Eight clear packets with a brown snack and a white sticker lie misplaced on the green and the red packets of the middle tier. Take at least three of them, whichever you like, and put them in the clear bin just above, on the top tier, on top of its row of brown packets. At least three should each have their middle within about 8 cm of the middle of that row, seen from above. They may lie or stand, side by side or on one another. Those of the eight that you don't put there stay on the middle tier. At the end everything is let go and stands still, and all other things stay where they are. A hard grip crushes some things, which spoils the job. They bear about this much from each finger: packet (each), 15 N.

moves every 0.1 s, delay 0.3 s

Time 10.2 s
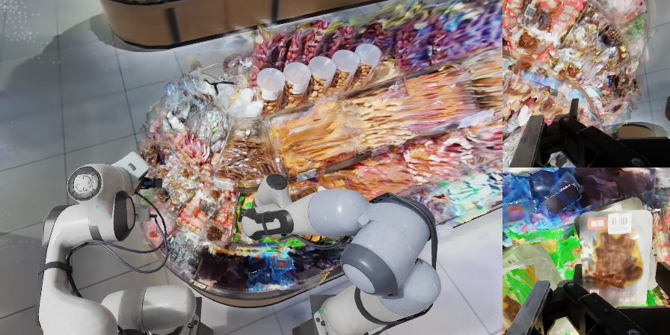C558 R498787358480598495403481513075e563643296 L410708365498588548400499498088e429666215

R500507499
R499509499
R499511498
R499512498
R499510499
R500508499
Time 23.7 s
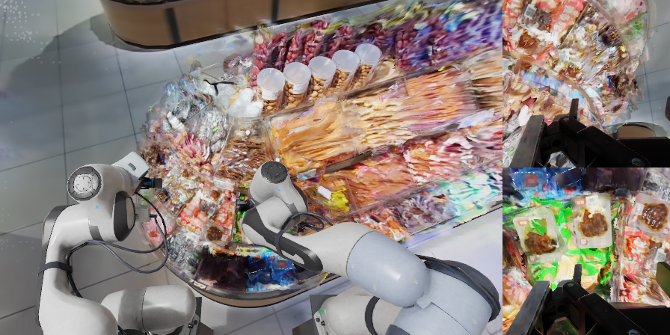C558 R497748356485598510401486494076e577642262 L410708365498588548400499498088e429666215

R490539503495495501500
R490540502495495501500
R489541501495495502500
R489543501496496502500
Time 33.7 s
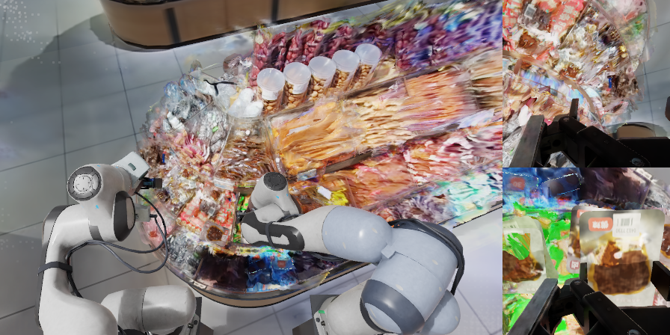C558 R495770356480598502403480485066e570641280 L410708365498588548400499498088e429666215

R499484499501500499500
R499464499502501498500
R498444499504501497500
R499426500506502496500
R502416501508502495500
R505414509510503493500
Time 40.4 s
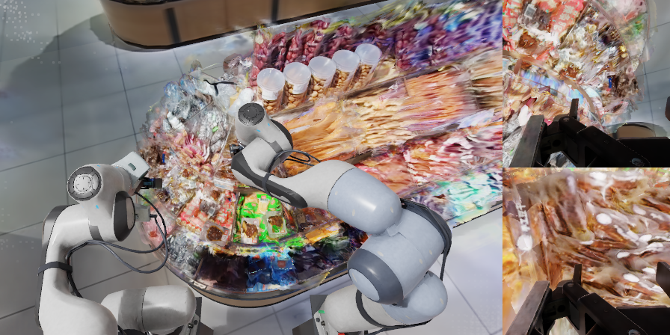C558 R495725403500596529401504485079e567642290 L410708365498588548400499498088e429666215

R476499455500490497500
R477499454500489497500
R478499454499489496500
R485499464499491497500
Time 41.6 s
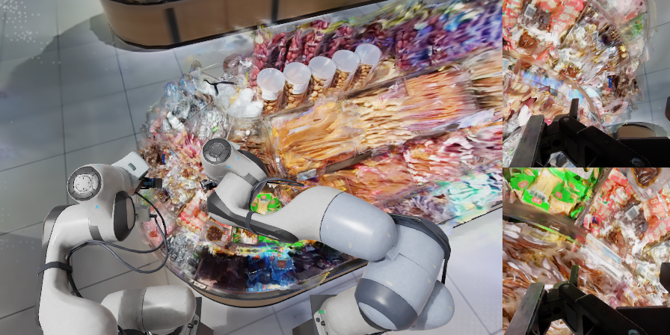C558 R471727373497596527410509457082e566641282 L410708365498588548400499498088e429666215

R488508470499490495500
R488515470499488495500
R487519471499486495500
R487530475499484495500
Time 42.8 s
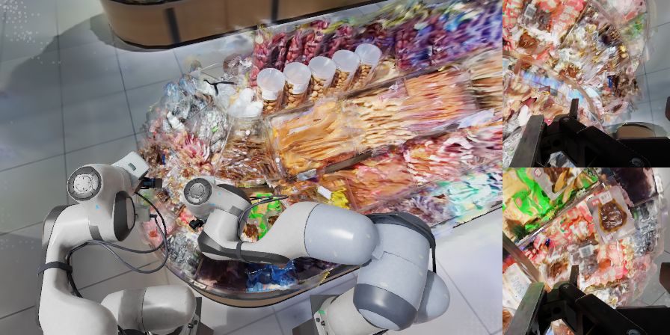C558 R460746351497597522435515425082e562642284 L410708365498588548400499498088e429666215

R494544505500485496500
R495545507500484496500
R495536507501487497500
R495538507500487497500
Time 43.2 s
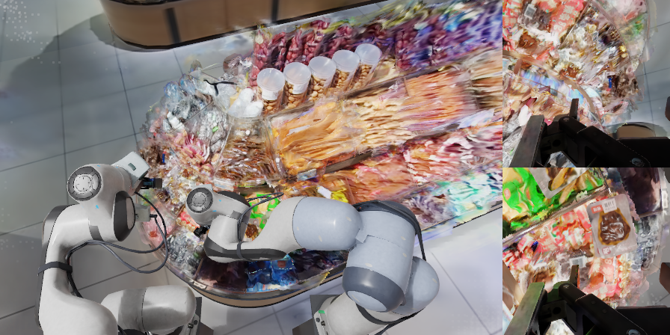C558 R460759351498598521448517416082e558644292 L410708365498588548400499498088e429666215

R495539506500486497500
R495541506501487497500
R494542505501489498500
R493532503500492499500
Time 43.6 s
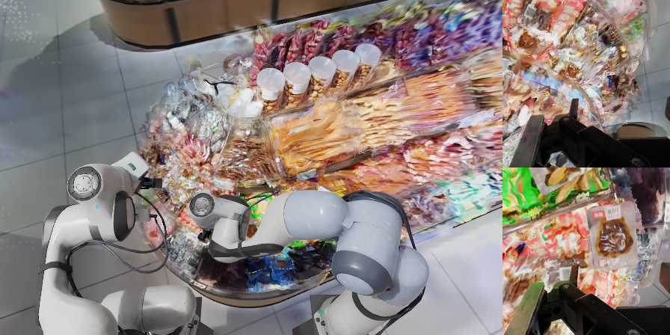C558 R460770352498598520459517410082e555646299 L410708365498588548400499498088e429666215

R493528502500495499500
R493524503501497500500
R492519504
R492518504
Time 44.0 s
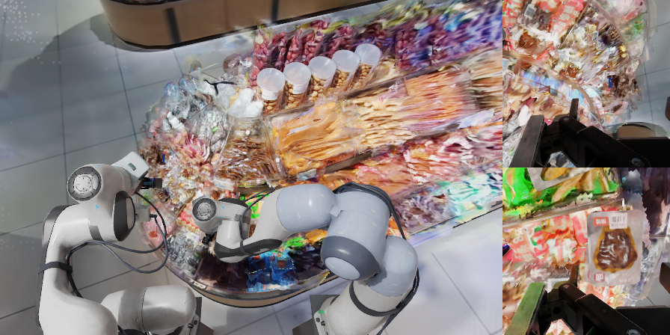C558 R461780353498598519468518407082e552649305 L410708365498588548400499498088e429666215

R492517503
R492516503
R492513503
R491512503
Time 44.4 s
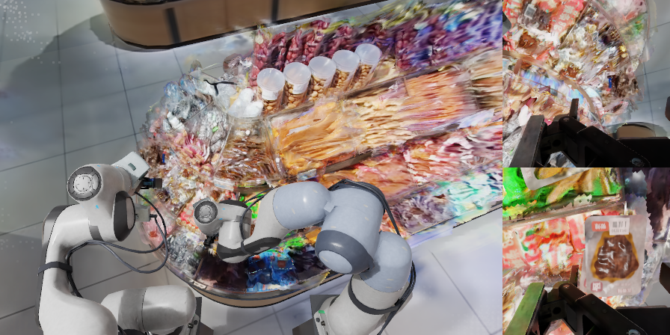C558 R461786353498598519471517406082e550652308 L410708365498588548400499498088e429666215

R491512504
R491511504
R491511504
R490511504
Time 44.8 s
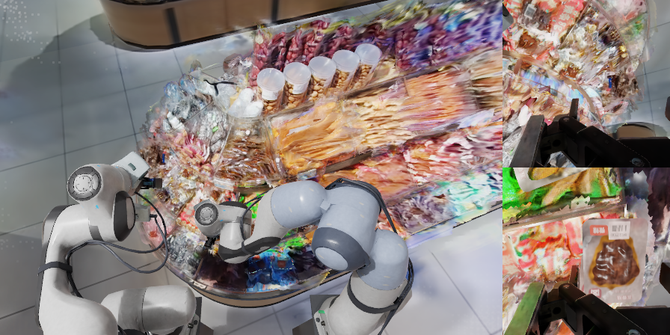C558 R461789352498598519472517406082e549653310 L410708365498588548400499498088e429666215

R490508504
R490506504
R490505504
R490504505
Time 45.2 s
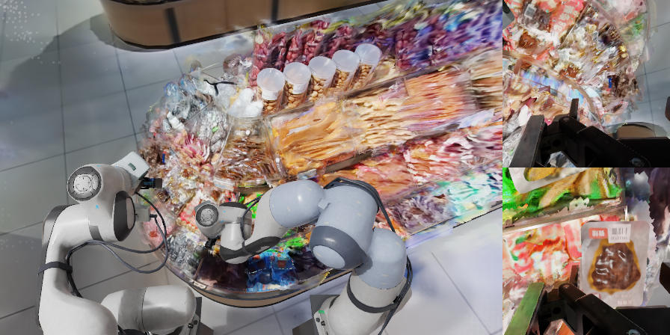C558 R462792352498598519472517406082e548654311 L410708365498588548400499498088e429666215

R490504505
R490504504
R493503502
R496502501
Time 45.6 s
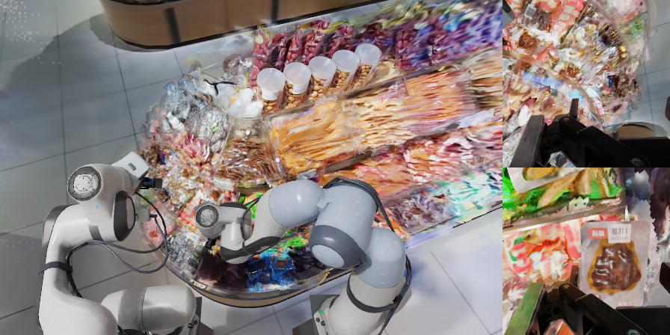C558 R461792353498598519471518406082e547654311 L410708365498588548400499498088e429666215

hold
hold
R502498499
R502497499
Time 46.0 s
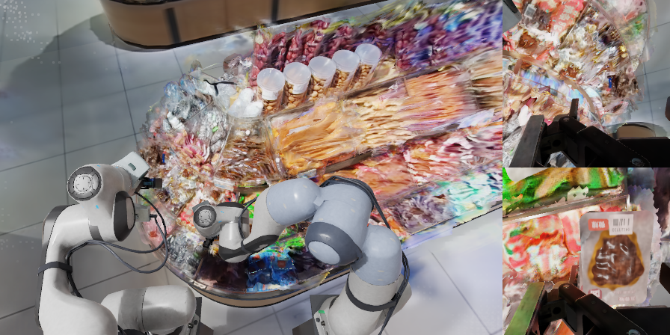C558 R459793354498598520470518406082e546656313 L410708365498588548400499498088e429666215

R502498499
R502498499
R502498499
R502498499
R502498500
R502498500
R502497500
R502497500
R502501501
R502505502
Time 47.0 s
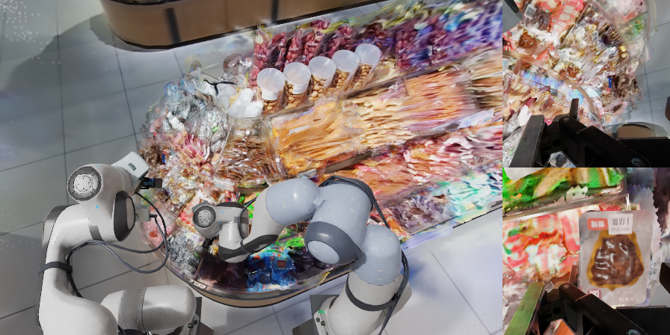C558 R459794353498598520471518406082e546656313 L410708365498588548400499498088e429666215

R502506502
R502509502
R502512503
R502513502
R501515502
R500517501
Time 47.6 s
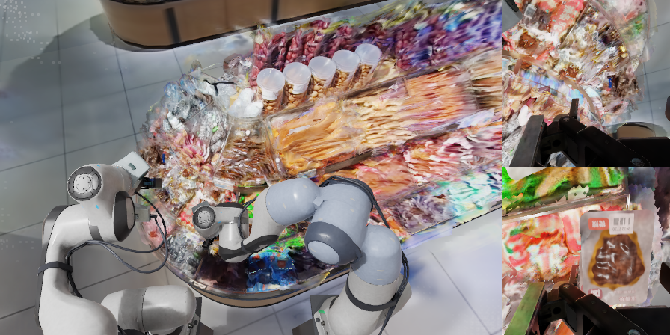C558 R459793354498598521470519406082e546656313 L410708365498588548400499498088e429666215

R499517500
R498516500
R497514500
R496512500
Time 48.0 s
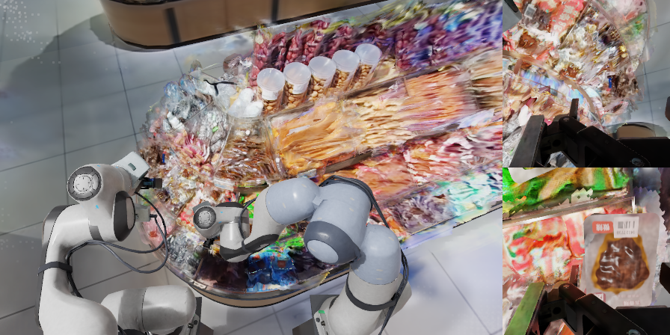C558 R460795355499598521470520407082e546656314 L410708365498588548400499498088e429666215

R496511501
R495510501
R496510501
R496507501
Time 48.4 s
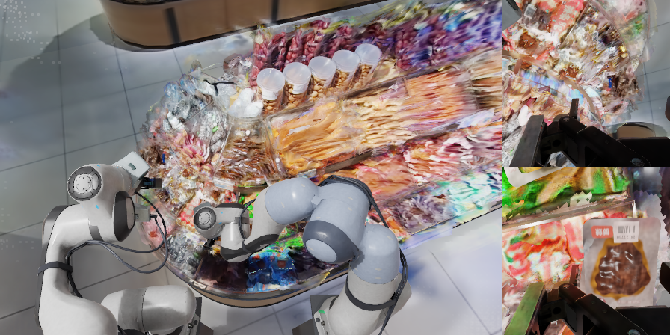C558 R460796354499598521470520407082e545657314 L410708365498588548400499498088e429666215

R496504501
R497501501
R498498501
R500497500
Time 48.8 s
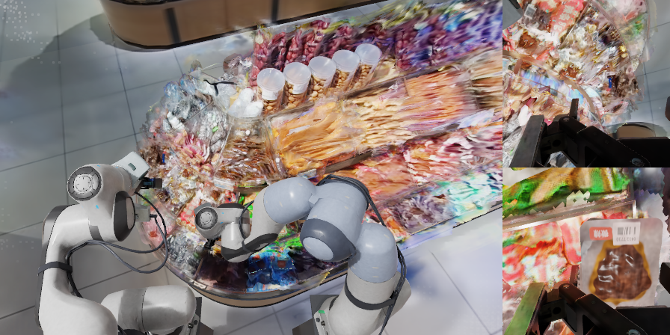C558 R460799354498598520470519406082e544658316 L410708365498588548400499498088e429666215

R501498500
R502498499
R502498500
R502498500
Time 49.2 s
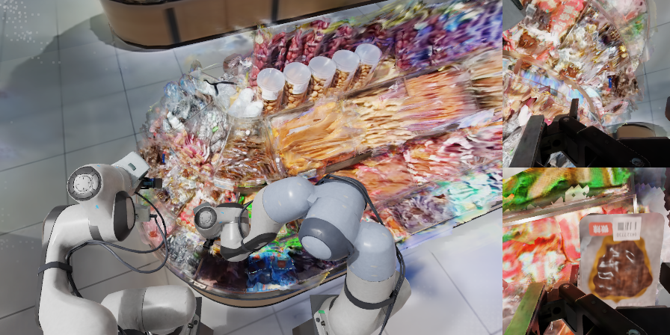C558 R459799355498598520470518406082e544658316 L410708365498588548400499498088e429666215

R502498500
R502498500
R502498500
R502498500500499499484
R502497499500499499484
R502497499500499499485
R502499498
R502500497
R502500497
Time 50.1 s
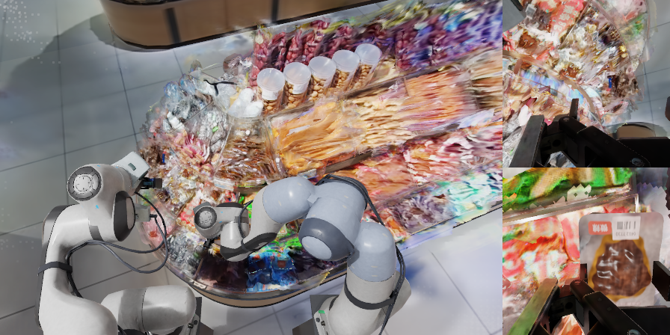C558 R459798355498598520470519406066e544658316 L410708365498588548400499498088e429666215

R502494497
R502487497
R502473498
R502460499
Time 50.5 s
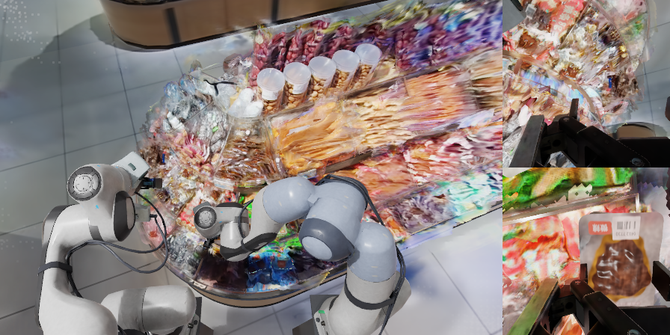C558 R459798355498598521471519406066e544658316 L410708365498588548400499498088e429666215

R503446499
R504439499
R505446498
R507457497
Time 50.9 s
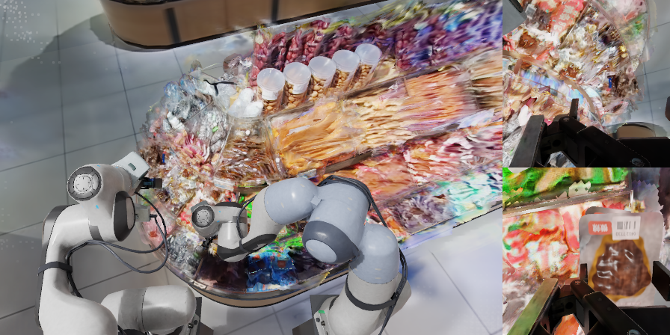C558 R458793354498598520472519406066e546656313 L410708365498588548400499498088e429666215

R508476497
R507489498
R506498499
R505500500498502501500
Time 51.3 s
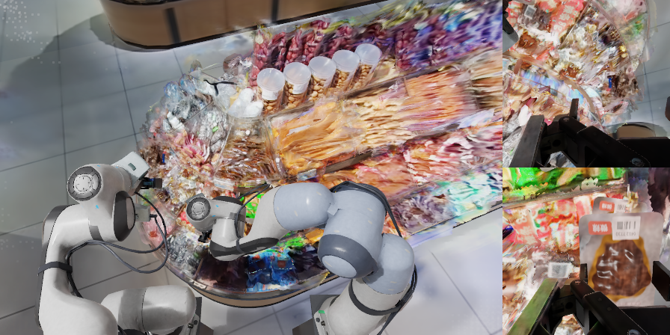C558 R457777354498598521472520406066e551650306 L410708365498588548400499498088e429666215

R503499500498502501500
R502498500498502501500
R501498500
R501498500
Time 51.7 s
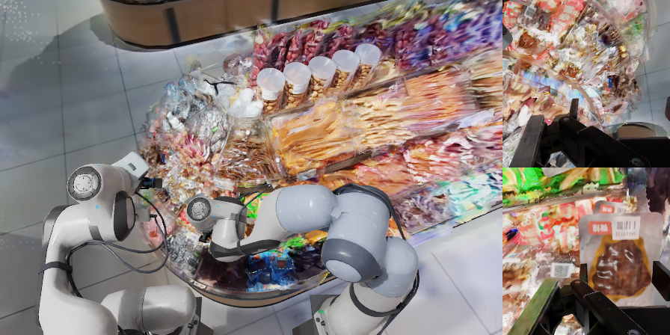C558 R458776354499598522472521406066e552649304 L410708365498588548400499498088e429666215

R500498500
R500498500
hold
hold
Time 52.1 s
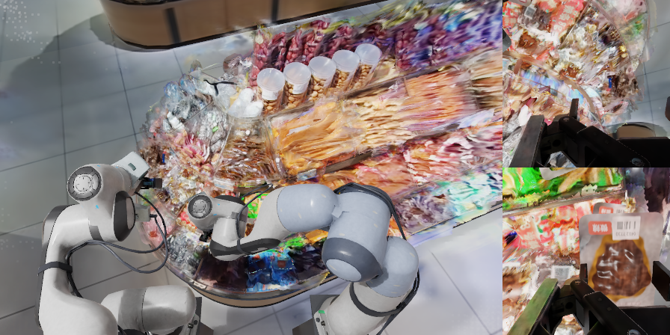C558 R459776354499598520471519406066e552649304 L410708365498588548400499498088e429666215

hold
hold
hold
R499491500
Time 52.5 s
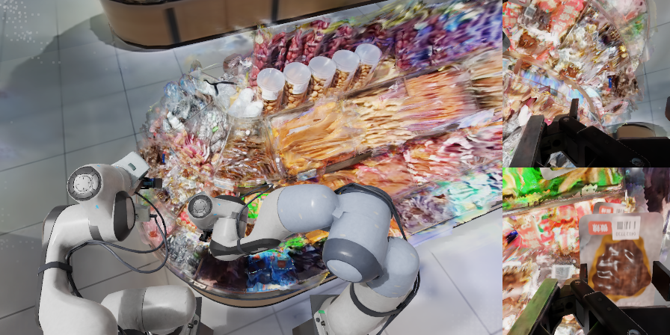C558 R459776354499598520471519406066e552649304 L410708365498588548400499498088e429666215

R499482500
R499461499
R499443499502500500500
R500426499
R500416499503500498500
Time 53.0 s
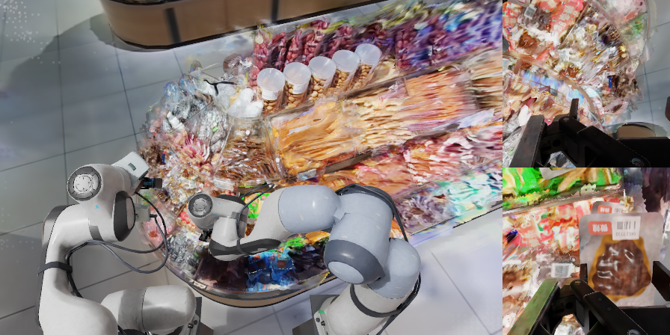C558 R458774353498598519471518406066e553648302 L410708365498588548400499498088e429666215

R502413503503500498500
R503414507503500498500
R512424522
R520433536
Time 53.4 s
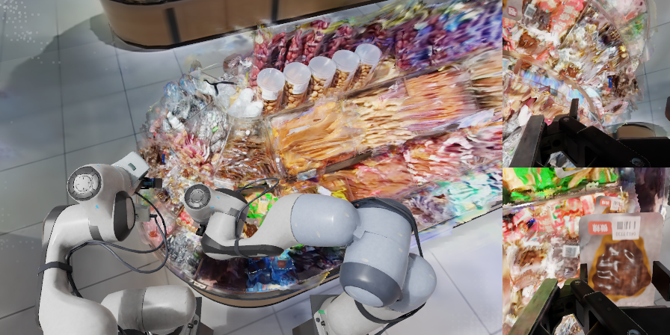C558 R458754352497598521471519406066e559644291 L410708365498588548400499498088e429666215

R526455546501501499500
R528472550
R527486548
R519493536
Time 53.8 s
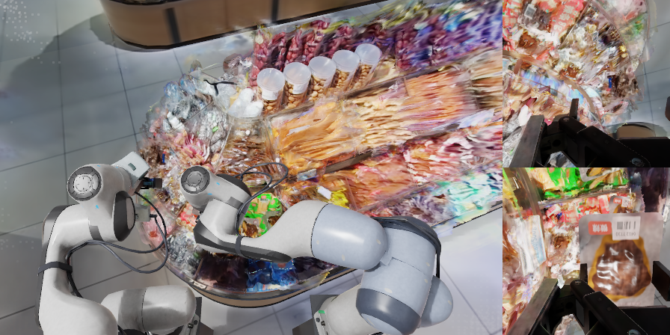C558 R462732357498597524472523407066e564642281 L410708365498588548400499498088e429666215

R519495535
R519494536500500499500
R521494541
R515495534
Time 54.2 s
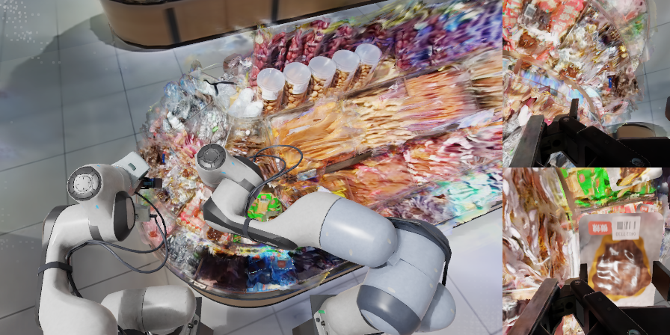C558 R472727369499597525472524407066e566641280 L410708365498588548400499498088e429666215

R516495537
R516495539
R516495540
R519496545
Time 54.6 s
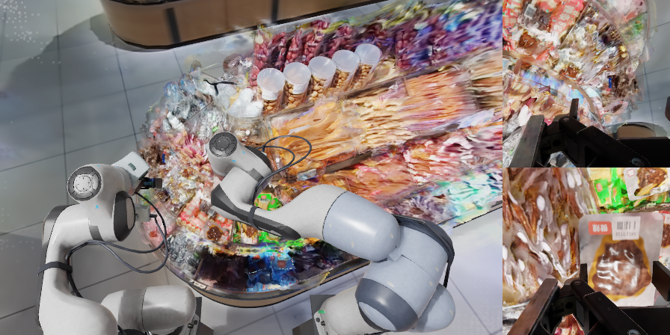C558 R479726377500597525472524407066e567641282 L410708365498588548400499498088e429666215

R519497548501501501500
R513498541
R512504542
R511509543
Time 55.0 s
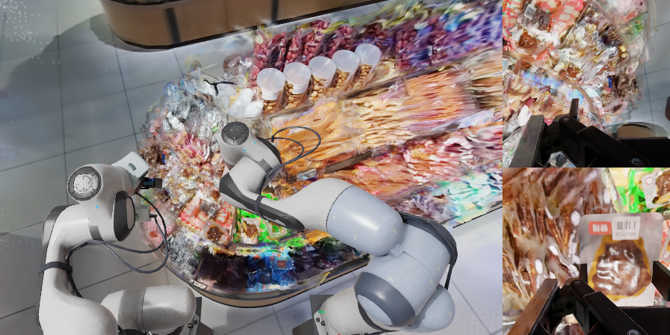C558 R485725385500597526472525407066e567641283 L410708365498588548400499498088e429666215

R509517542
R507524542
R501528536
R498530531
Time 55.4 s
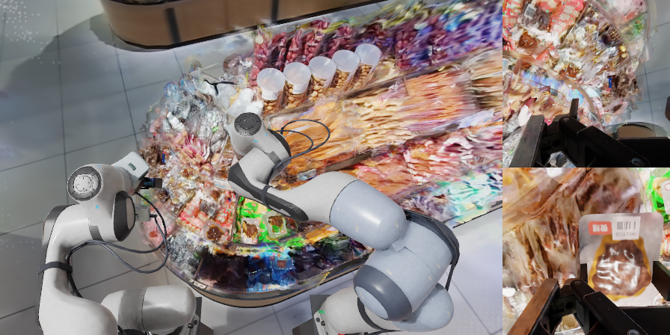C558 R493725394500596527471526408066e568641285 L410708365498588548400499498088e429666215

R496527525
R496524522
R497518520502499497500
R499515519502499497500
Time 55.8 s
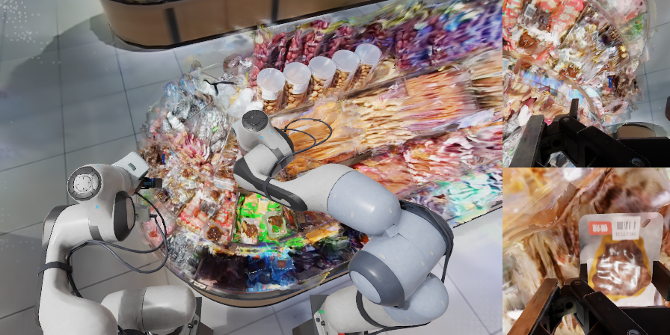C558 R496732400498597526471524407066e567642290 L410708365498588548400499498088e429666215

R499511517502500497500
R499508516502500498500
R500507516502500498522
R500506515502500498522
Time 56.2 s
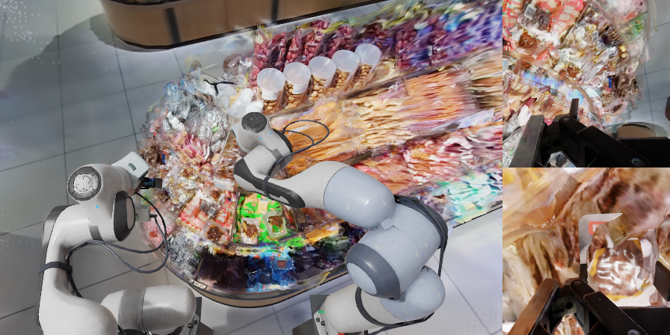C558 R495736402498597525472523407066e566643293 L410708365498588548400499498088e429666215

R500507515502501497521
R500507515502501497507
R499501511
R496493507
